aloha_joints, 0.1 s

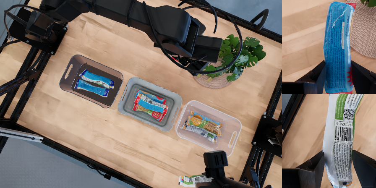R joints 49 86 62 -52 0 18, -229 -256 114, -19 16 -97, 86 51 -8, 33. L joints 9 129 117 -64 -17 -59, 123 -23 114, 33 -17 -93, -35 -93 5, 29. Camera -120 17 697, 9 4 -99, 41 -91 0
[0.164, 2.248, 2.042, -1.121, -0.304, -1.035, 0.36, 0.859, 1.493, 1.075, -0.906, -0.002, 0.322, 0.41]

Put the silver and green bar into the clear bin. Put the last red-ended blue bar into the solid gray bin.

[0.155, 2.231, 2.014, -1.104, -0.302, -1.023, 0.00, 0.845, 1.471, 1.059, -0.909, 0.000, 0.329, 0.00]
